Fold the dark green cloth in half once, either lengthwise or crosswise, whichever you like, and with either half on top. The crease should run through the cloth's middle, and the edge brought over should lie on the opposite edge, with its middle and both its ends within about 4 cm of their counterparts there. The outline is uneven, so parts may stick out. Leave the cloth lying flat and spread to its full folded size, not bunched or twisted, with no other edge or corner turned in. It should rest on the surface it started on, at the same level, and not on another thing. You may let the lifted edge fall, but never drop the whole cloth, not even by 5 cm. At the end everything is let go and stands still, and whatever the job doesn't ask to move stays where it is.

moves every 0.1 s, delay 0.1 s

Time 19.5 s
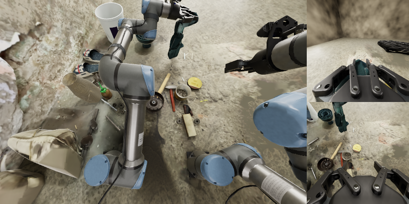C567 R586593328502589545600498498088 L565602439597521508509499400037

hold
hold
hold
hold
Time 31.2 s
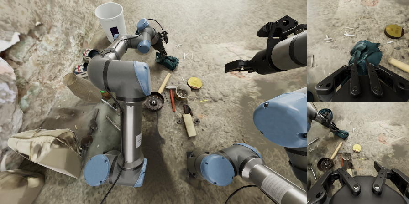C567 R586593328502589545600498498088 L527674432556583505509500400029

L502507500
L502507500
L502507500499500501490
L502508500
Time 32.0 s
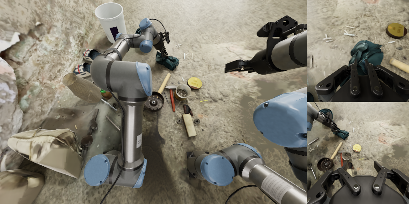C567 R586593328502589545600498498088 L528675433553585505509501400028

L501508500499500501490
L501509500
L501509499499500502490
L501509499
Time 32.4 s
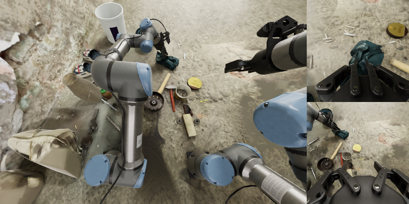C567 R586593328502589545600498498088 L529675433553585505509501400028

L501508499
L500508499
L500507499
L500507499
L499507499
L499507499
L499507498
L499507498
L501498499499500497490
L504488499500500494490
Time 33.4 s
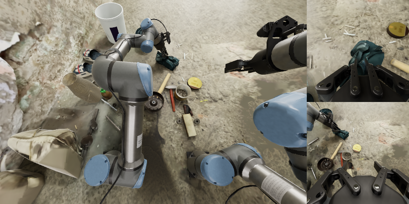C567 R586593328502589545600498498088 L529676433552585505509501400027

L505480500500500491490
L505476501501500491490
L504474501501500491490
L505474500501500491490
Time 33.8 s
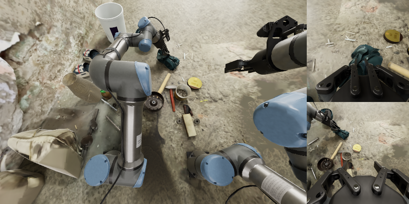C567 R586593328502589545600498498088 L531669433560579506509500400027

L506473500501500490490
L508472500501499489490
L509470499501499488490
L510469498501498487490
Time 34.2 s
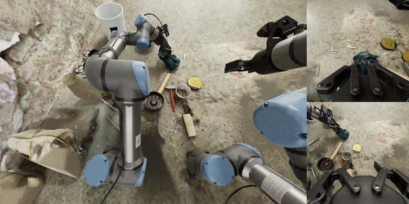C567 R586593328502589545600498498088 L534659433570571507509501400026

L511469498501498486490
L512469498501498486490
L513470497501498487490
L513470497501497487490
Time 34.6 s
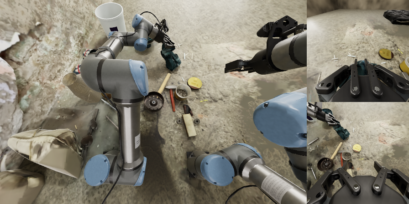C567 R586593328502589545600498498088 L539647432581558510511500401026

L514471496502497487490
L515471496502497486490
L517472496502497486490
L518473495501497485490
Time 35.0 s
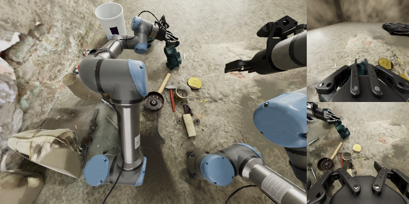C567 R586593328502589545600498498088 L544636431589543514515501401026

L520476495501497487490
L521479495501497489490
L523480495502497490490
L523479495502498489490
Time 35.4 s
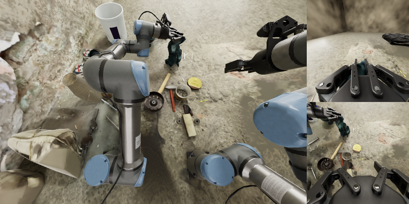C567 R586593328502589545600498498088 L551626429594528519519500402026

L515488497501499493490
L507497499
L500503501
L500502500
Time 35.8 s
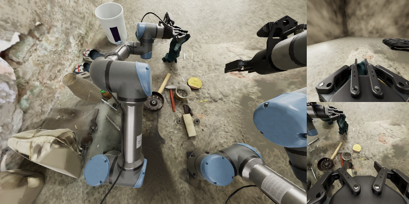C567 R586593328502589545600498498088 L556622428596520520521500402026

L500502500
L500502500
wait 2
L507496499500497500490
L514492497500494500490
L516491495499494500490
L511492496500496500490
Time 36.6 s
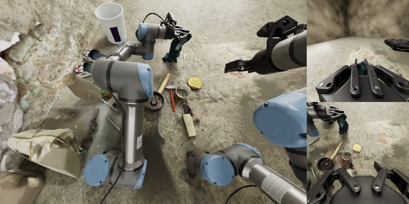C567 R586593328502589545600498498088 L559621427595521524525500403026

L508493497
L507494497501498500490
L506494497
L505494497500498500490
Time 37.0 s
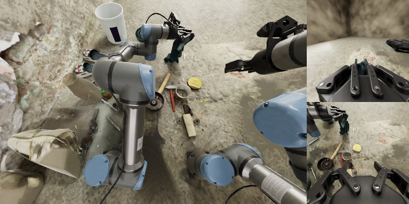C567 R586593328502589545600498498088 L562619426594521527528500404025

L504496498
L504495498
L504496498500499500490
L504496498
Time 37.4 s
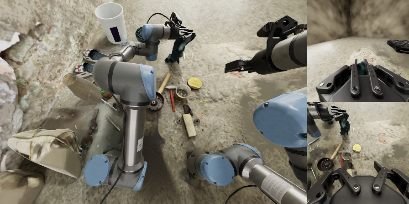C567 R586593328502589545600498498088 L564619426594521529529500404025

L504495498
L503496498501499500490
L503496499
L502496499
